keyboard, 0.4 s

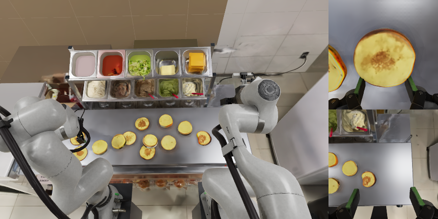R 315 794 537, 1 89 46, 100 -3 3, 85. L -546 1180 550, 0 100 0, -27 0 96, 70. Camera 1189, -2 84 54, 100 2 0

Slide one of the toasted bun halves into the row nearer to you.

L> a13 r1 s5
